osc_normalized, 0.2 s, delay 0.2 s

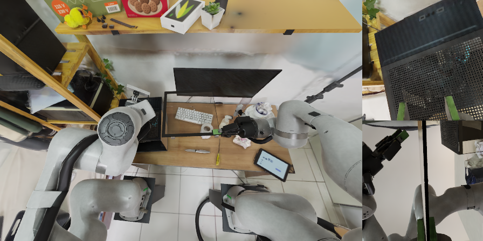R 282 -113 406, -15 99 -1, -1 -1 -100, 5. L 324 262 446, 49 32 -81, -2 -93 -38, 44. Camera 66 3 971, 43 7 -90, 8 -100 -4

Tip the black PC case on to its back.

[-0.004, -0.094, 0.006, 0.000, 0.000, -0.002, 0.99, -0.036, -0.035, -0.026, 0.075, 0.001, -0.013, -0.01]
